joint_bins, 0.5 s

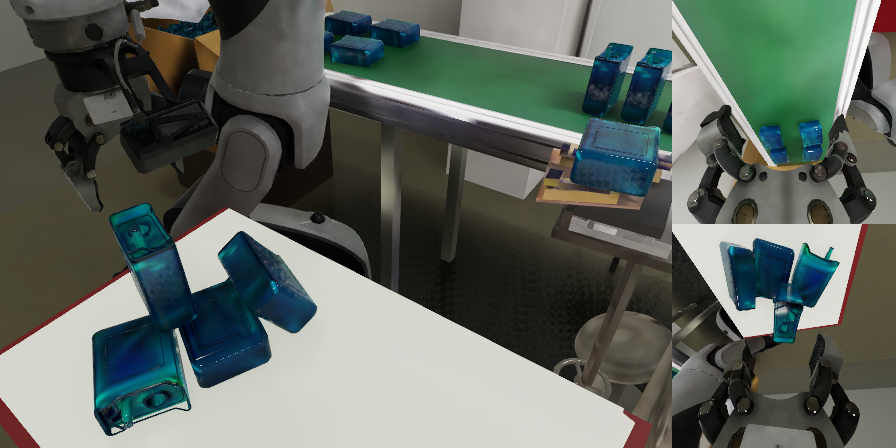R joints -50 59 21 -112 38 -5 59, 93 -592 229, 0 0 -100, -51 -86 0, 87. L joints 142 0 -150 -125 -1 4 -84, 298 357 193, 6 -4 -100, -50 -87 0, 121. Camera 437 -924 501, -29 74 -61, 94 33 -5

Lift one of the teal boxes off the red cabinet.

129 127 117 126 131 139 120 182 128 128 128 128 128 128 128 255
